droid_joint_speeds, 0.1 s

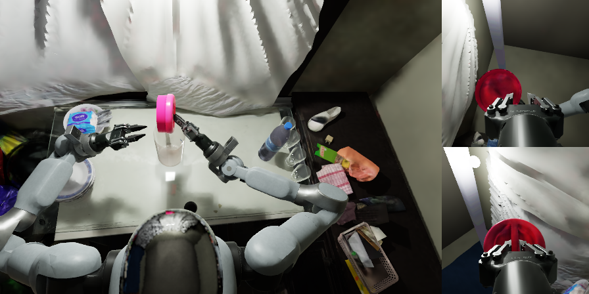R joints -13 35 -54 115 119 26 -27, 479 10 417, 54 74 41, 68 -8 -73, 17. L joints 47 -35 1 -90 -85 -3 74, 421 106 403, 1 -90 44, -98 7 17, 32. Camera 7 -6 1165, 41 -17 -89, -7 -99 15

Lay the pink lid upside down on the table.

[0.00, 0.00, 0.00, 0.00, 0.00, 0.00, 0.00, 1.00, -0.04, -0.06, 0.02, -0.08, 0.03, 0.02, -0.12, 0.68]
